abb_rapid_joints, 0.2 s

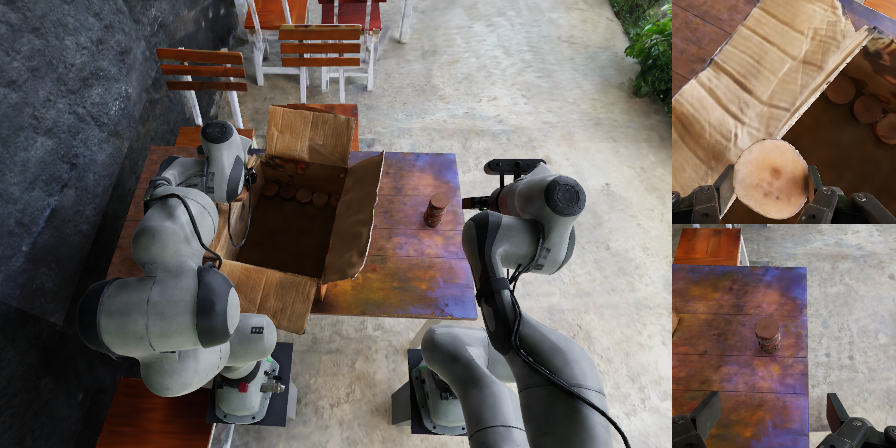R joints -5 -64 -5 -161 -1 126 -10, 356 -338 399, 50 -1 -87, 3 -100 3, 87. L joints 8 -20 -3 -148 7 139 -30, 461 350 253, 20 12 -97, 49 -87 0, 62. Camera -188 20 1242, 49 2 -87, 5 -100 0
T_ROB_R: MoveAbsJ [-4.9,-63.8,-5.3,-161.0,-1.5,126.2,-9.8], vmax, fine, tool0;
T_ROB_R: g_MoveTo 87.3;
T_ROB_L: MoveAbsJ [7.9,-20.2,-3.3,-148.1,6.9,139.0,-29.7], vmax, fine, tool0;
T_ROB_L: g_MoveTo 62.5;

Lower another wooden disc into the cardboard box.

T_ROB_L: MoveAbsJ [6.4,-18.8,-6.5,-149.4,7.0,141.7,-33.8], vmax, fine, tool0;
T_ROB_L: g_MoveTo 39.7;
